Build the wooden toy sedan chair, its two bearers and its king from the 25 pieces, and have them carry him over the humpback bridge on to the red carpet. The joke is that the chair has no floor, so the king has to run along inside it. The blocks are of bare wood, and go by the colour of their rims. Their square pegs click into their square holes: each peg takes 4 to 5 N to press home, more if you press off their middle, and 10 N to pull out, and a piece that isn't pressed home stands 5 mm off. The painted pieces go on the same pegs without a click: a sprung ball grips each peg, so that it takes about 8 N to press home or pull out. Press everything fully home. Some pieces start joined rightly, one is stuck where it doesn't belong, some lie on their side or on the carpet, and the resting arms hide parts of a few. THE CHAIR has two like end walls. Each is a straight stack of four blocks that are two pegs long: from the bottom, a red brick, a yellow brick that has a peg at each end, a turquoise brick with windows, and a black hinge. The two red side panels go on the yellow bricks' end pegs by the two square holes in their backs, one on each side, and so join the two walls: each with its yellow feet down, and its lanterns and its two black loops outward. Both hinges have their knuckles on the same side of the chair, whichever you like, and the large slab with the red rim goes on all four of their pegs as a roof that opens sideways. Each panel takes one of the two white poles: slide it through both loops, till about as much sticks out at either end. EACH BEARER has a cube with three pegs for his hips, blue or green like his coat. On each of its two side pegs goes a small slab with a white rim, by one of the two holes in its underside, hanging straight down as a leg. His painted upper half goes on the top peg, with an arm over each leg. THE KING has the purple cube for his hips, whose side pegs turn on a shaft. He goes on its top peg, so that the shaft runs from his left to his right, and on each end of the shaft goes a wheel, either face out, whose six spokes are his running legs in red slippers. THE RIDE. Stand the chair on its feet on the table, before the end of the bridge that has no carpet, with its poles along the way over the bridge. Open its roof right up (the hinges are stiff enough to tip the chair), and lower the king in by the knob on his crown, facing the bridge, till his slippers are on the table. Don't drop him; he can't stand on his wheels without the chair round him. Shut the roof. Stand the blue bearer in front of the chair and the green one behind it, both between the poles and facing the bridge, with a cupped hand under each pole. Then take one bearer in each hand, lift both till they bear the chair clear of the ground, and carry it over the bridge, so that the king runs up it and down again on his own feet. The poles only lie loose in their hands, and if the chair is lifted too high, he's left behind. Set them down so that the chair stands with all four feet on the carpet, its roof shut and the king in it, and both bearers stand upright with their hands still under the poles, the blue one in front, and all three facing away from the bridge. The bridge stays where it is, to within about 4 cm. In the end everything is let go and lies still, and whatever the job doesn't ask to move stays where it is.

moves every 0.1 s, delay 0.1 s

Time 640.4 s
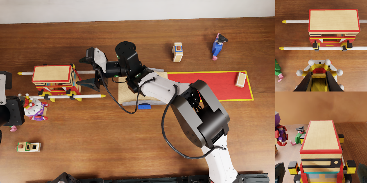C568 R446652331401511496496504600086 L415631297498578562600500503016

hold
R490500500
R483501499501500500500
R483502497
R485504496
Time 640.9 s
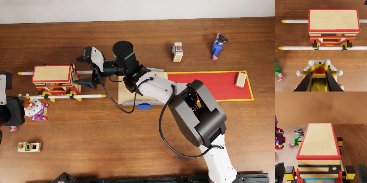C568 R443652331401510496496503600086 L415631297498578562600500503016

R487505499
R488504500
R490505499
R491504499
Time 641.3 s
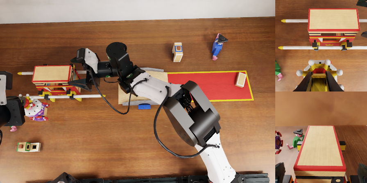C568 R438652331401510496496502600086 L415631297498578562600499503016

R492504499499500499500
R492504499
R493504499
R493504498
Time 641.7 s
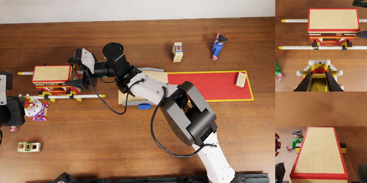C568 R436652331401510496496501600086 L415631297498579562600499503016

R495503498
R497503499
R499504499
R500504499
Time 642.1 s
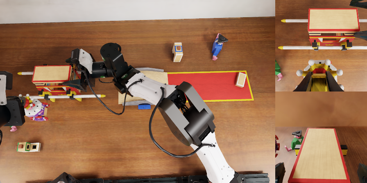C568 R434652331401510496496501600086 L415631297498579562600499503016

R500504499
R500504499
R500504499
R500504499
R500504499
R500503499
R500502499
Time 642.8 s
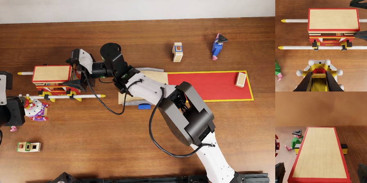C568 R434653331401511496496502600086 L415631297498579562600499503016

hold
hold
hold
R500501499499500500460
R500501499499500500460
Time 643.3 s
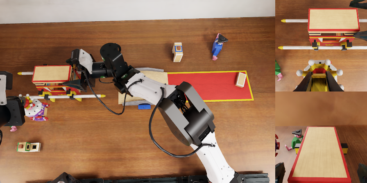C568 R434653331401511496496502600075 L415631297498579562600499503016

R500501499499500500460
R500501500500500500460
R500501500500500500460
R500501500500500500460
